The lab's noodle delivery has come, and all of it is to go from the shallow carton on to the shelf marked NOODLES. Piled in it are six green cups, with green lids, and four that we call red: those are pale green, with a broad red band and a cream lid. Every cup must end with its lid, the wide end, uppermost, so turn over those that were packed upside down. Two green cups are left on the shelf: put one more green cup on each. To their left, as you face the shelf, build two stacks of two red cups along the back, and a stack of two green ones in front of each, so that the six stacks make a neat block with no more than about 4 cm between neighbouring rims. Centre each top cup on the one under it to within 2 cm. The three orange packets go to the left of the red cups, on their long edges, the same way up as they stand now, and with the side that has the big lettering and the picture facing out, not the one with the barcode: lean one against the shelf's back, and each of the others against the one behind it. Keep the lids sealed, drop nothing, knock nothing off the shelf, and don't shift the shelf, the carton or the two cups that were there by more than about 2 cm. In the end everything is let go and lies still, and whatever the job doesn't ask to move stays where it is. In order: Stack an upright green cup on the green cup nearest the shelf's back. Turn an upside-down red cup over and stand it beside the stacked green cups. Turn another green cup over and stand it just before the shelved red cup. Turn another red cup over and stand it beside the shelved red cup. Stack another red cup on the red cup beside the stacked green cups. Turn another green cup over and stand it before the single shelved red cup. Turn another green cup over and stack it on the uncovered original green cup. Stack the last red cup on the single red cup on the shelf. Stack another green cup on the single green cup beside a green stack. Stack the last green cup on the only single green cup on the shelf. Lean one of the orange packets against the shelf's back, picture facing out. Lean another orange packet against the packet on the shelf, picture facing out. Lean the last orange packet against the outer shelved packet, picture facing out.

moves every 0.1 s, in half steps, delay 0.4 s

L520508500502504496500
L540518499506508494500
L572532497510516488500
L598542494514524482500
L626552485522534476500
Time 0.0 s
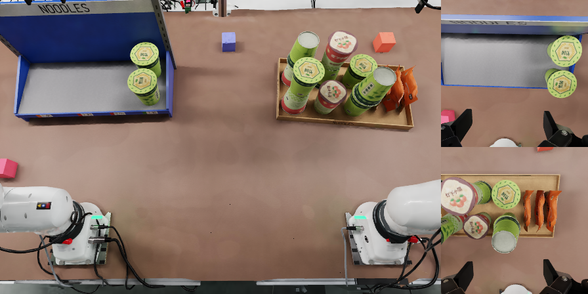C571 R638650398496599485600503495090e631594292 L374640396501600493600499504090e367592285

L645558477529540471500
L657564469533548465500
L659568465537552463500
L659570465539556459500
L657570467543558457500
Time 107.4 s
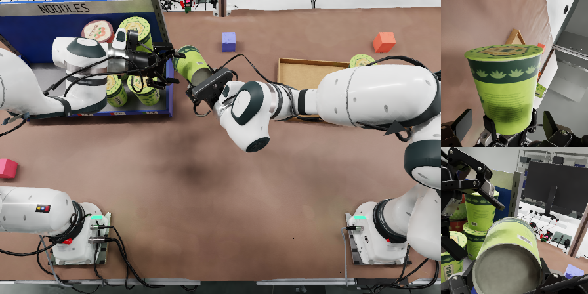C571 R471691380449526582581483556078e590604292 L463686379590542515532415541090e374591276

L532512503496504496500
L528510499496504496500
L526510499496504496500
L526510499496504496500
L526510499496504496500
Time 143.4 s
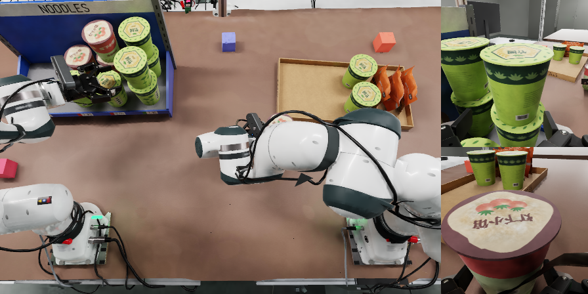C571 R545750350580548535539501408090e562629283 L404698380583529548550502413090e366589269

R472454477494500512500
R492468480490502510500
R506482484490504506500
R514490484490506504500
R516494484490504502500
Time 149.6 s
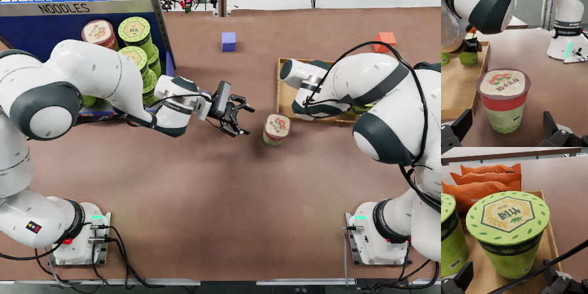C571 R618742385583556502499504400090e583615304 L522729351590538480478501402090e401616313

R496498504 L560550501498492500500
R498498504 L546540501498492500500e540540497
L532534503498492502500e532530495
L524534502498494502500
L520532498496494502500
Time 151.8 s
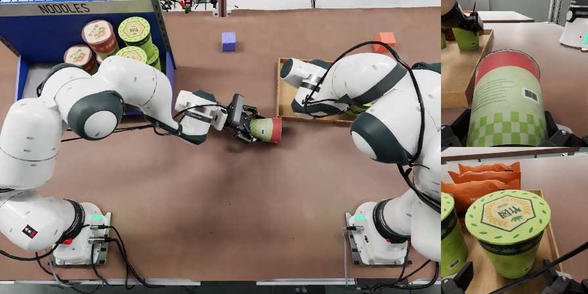C571 R619742385583556500498504400090e582616304 L535749353592536482481500402090e413635321

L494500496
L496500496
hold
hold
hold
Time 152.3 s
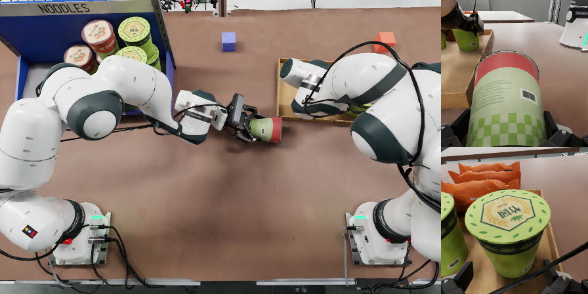C571 R618743385583556500498503400090e582616304 L535748353592536482481500402090e413635321

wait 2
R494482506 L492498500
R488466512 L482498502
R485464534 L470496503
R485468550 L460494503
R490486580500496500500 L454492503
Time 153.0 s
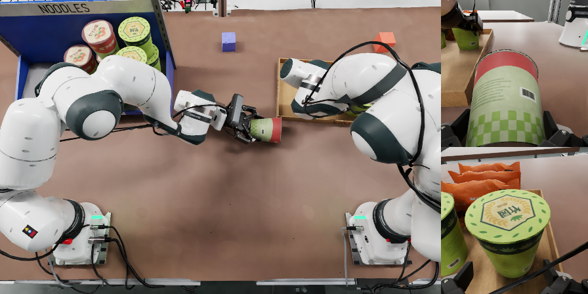C571 R618742385583556500498503400090e582616304 L535748353591536482481500402090e412634320

R496504606500492496500 L450492503
R502520620500488492500 L452492501e486474492
R501532626498482488500 L456492499e490474488
R508538612500482486500 L470494497
R512540600500482488500 L484496498
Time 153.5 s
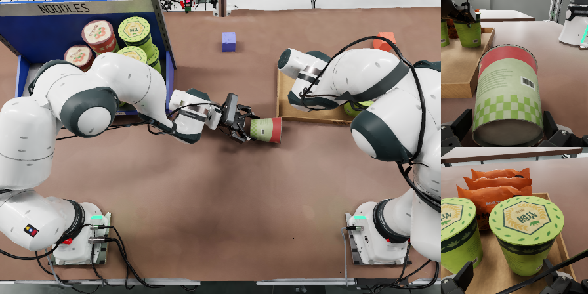C571 R616737392582557501499504400090e582617306 L529749354591537483482499402090e410632321

R525536573502486490500 L496496496
R533530555502488492500 L502498496
R527516537502490494500 L502498498
R517504526502490496500 L504500498
R508494522502490496500
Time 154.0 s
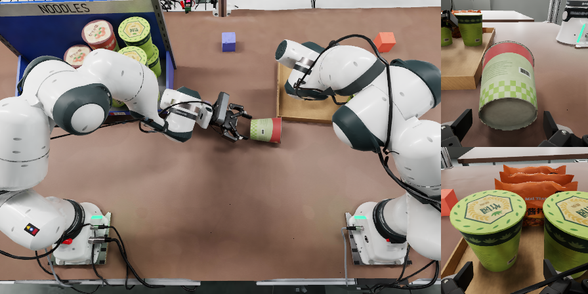C571 R617742410584553506505502400090e579628315 L522748354592536483482499402090e407629321

R502490520502490496500
R502488520502492496500
R502490518504492496500
R504492516502492498500
R504494510502494498500
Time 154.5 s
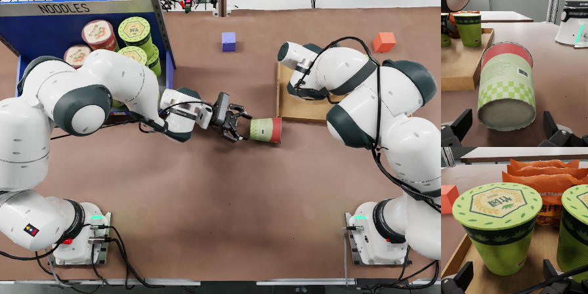C571 R621746413585552506506502400090e578632318 L522748354592536482481499402090e408629320

R506496504
R504498500
R504500496
R502500494
R502500494
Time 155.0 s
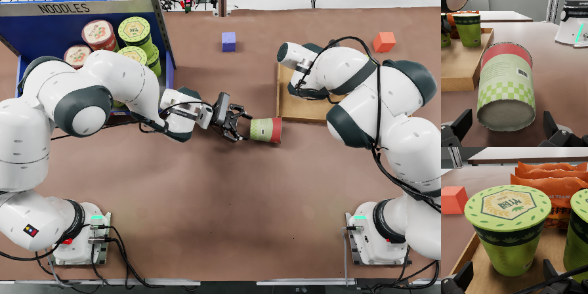C571 R621745416585551510511502401090e578632318 L522747354591536482481500402090e408628320

R500500496
R498498496
R498498498
R498498498
hold
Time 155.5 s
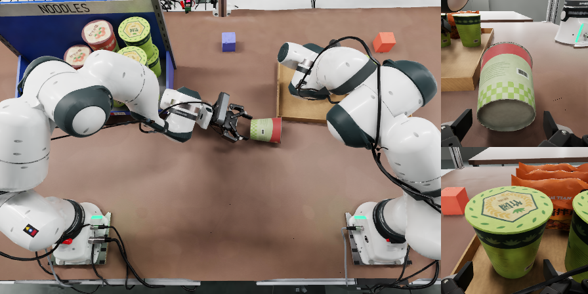C571 R621745416585551510511502401090e578632318 L522747354591536482481500402090e408628320

hold
hold
hold
R516506502500504498500 L492482500498502502500
R530514507500506496500 L484464500496506504500
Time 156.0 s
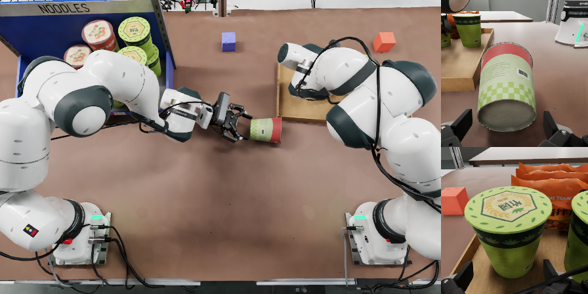C571 R621745416586551511511502401090e578632318 L522747354592536482481500402090e408628320

R544522509500506494500 L476446496488518510500
R554532511498508492500 L466436489484530518500
R554536511498506492500 L458428485477542530500
R550538513498506494500 L454428483475548541500
R540532513498504494500 L454432481479548554500
R532528511496504494500 L458440481483546562500
R520520510 L464450479493540572500
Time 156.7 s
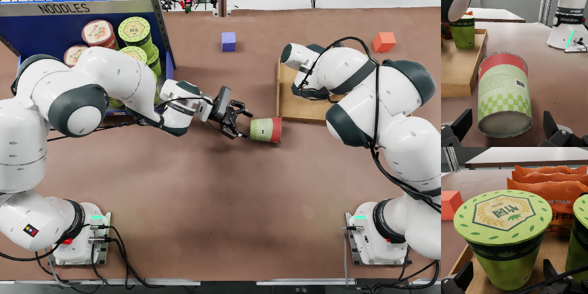C571 R627746415587549508508502400090e578634319 L521741353588538472473493404090e407625318

R510516512 L466456481500536576500
R504512514 L468462485512530578500
R502510514 L468462489522524580500
R500508514 L468462495532516579500
R502508514 L468460499540510577500
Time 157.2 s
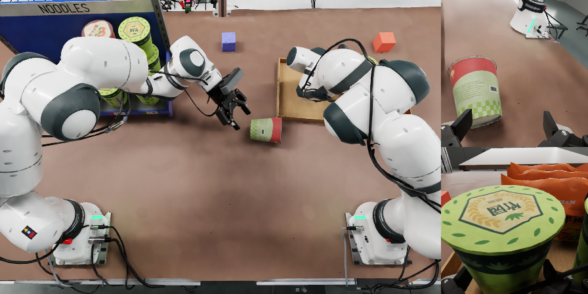C571 R634750414588546505506500400090e578637322 L514726350559557443453467418090e406620314

R502508512 L468458499551502571500
R502508506 L468458499557498567500
R498506502 L472456497565492557500
R496504498 L476454494571488551500
R494502496 L488462490577484542500
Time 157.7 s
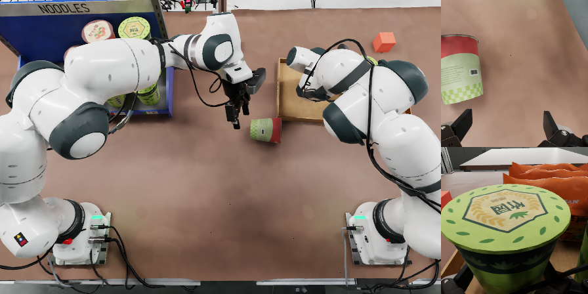C571 R634751416589546506506500400090e578638322 L510718345518583447462456419090e414619305

R496500496 L500472486581482532500
R498500496 L514494488584482520500
R498500494 L522510490584482512500
R500500494 L524524502582482502500e505488438
R498500494 L526532513578484496500e511496446
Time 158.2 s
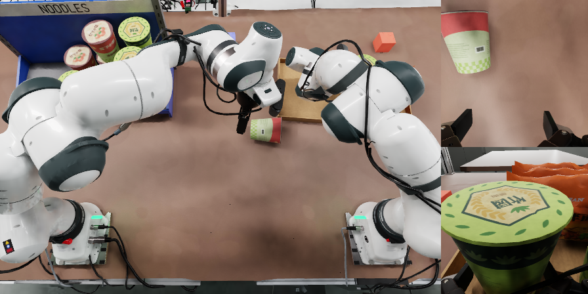C571 R634752417589545505506500400090e578640324 L509709341488598484479482404090e418614290

R498500494 L522534520566488491500
R498498496 L521534524556492489500
R500498496 L531550535538496491500
R500498496 L543564541526500495500
R500498498 L553580551516502496500
